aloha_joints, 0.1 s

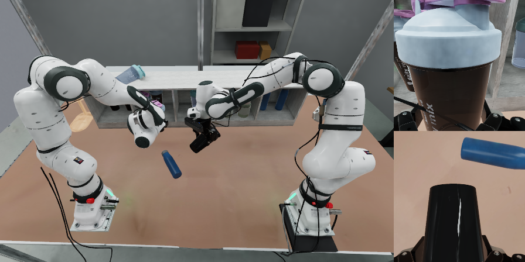R joints 8 29 53 -113 -18 126 -66, 287 -13 163, -17 4 -98, 69 72 -9, 77. L joints -25 7 -17 -151 130 127 -159, 479 274 156, 92 -2 -40, -3 -100 -3, 77. Camera -441 -3 967, 71 2 -70, 2 -100 -1
[-0.433, 0.120, -0.290, -2.640, 2.277, 2.219, -2.769, 0.87, 0.140, 0.513, 0.931, -1.965, -0.312, 2.191, -1.151, 0.87]

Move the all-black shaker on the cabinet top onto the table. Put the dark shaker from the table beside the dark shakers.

[-0.439, 0.193, -0.289, -2.629, 2.346, 2.071, -2.837, 0.42, 0.209, 0.576, 0.898, -1.968, -0.407, 2.243, -1.184, 0.42]
